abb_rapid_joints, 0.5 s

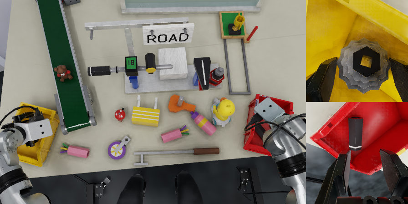R joints -54 -87 44 -2 18 71 65, 261 -338 96, 19 -13 -97, 58 -79 22, 38. L joints -36 69 -8 46 21 -26 -62, 300 381 38, 45 -5 -89, -89 -16 -43, 62. Camera 138 14 821, 28 0 -96, -2 -100 0
T_ROB_R: MoveAbsJ [-54.0,-87.4,44.3,-1.9,17.7,70.9,64.5], vmax, fine, tool0;
T_ROB_R: g_MoveTo 38.0;
T_ROB_L: MoveAbsJ [-36.4,68.8,-8.0,46.5,21.2,-25.9,-62.1], vmax, fine, tool0;
T_ROB_L: g_MoveTo 61.8;

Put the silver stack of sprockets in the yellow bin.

T_ROB_R: g_MoveTo 38.5;
T_ROB_L: MoveAbsJ [-35.7,69.2,-7.3,46.4,21.4,-25.4,-61.8], vmax, fine, tool0;
T_ROB_L: g_MoveTo 50.8;
